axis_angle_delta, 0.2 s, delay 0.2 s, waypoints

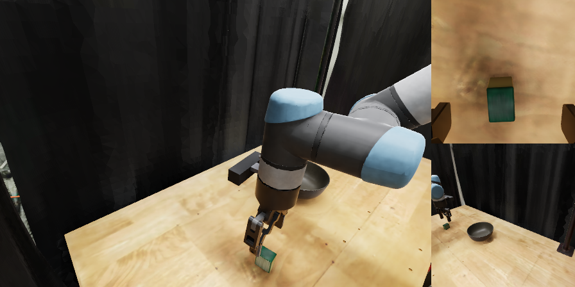R 456 285 80, 1 0 -100, 23 -97 1, 85. Camera 260 570 471, 71 -52 -47, -58 -81 3

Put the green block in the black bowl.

position: -0.6 0.3 -4.9; rotation: -0.08 0.18 0.98 2.7
